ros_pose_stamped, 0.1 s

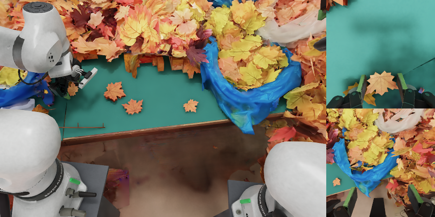R 347 -358 401, 49 -1 -87, 2 -100 2, 86. L 345 366 10, -3 6 -100, -95 30 5, 54. Camera -119 -9 703, 52 3 -85, 11 -99 3
right_pose: {position: {x: 0.3467, y: -0.3576, z: 0.4009}, orientation: {x: 0.968, y: 0.012, z: 0.251, w: 0.008}}
right_gripper: {position: 0.0856}
left_pose: {position: {x: 0.3445, y: 0.3659, z: 0.0096}, orientation: {x: -0.591, y: 0.806, z: 0.034, w: 0.004}}
left_gripper: {position: 0.0540}

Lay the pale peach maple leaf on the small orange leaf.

left_pose: {position: {x: 0.3425, y: 0.3647, z: 0.0356}, orientation: {x: -0.590, y: 0.806, z: 0.036, w: -0.001}}
left_gripper: {position: 0.0370}
